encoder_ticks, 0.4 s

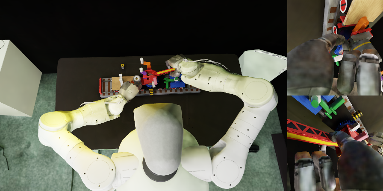R joints 118 -35 -44 96 -68 0 -22, 516 -116 184, 3 17 -98, -100 -7 -4, 13, tips -28 -86 195, -26 -105 196, -15 -76 99, 4 -80 92, 22 -87 79. L joints 86 -50 -31 105 -135 -14 -30, 450 81 102, 45 -19 -88, 69 -55 47, 0, tips -27 99 186, -27 104 185, -12 79 97, 5 80 91, 24 86 80. Camera 3 52 1301, 32 -1 -95, -7 -100 -1
3389,1645,1544,3139,1277,2043,1800,13,-28,-86,195,-26,-105,196,-15,-76,99,4,-80,92,22,-87,79,3030,1477,1696,3246,509,1894,1712,0,-27,99,186,-27,104,185,-12,79,97,5,80,91,24,86,80

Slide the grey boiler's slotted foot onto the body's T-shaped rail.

3389,1645,1544,3139,1277,2043,1800,4,-28,-86,195,-26,-105,196,-15,-76,100,4,-80,92,22,-87,79,3030,1483,1699,3233,514,1889,1718,0,-27,99,186,-27,104,185,-12,79,97,5,80,91,24,86,80
